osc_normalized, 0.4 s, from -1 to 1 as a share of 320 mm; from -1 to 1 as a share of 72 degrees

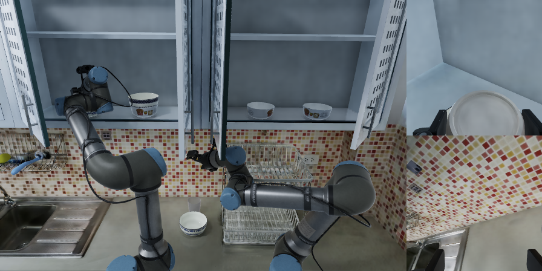R 409 42 452, 71 54 -45, 16 -75 -65, 87. L 622 602 733, 74 53 -40, 58 -81 0, 81. Camera -774 10 1057, 93 -1 -37, -1 -100 0

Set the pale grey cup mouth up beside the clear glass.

[0.000, 0.000, 0.000, 0.000, 0.000, 0.000, -1.00, -0.001, 0.000, 0.071, 0.000, 0.000, 0.000, 0.09]
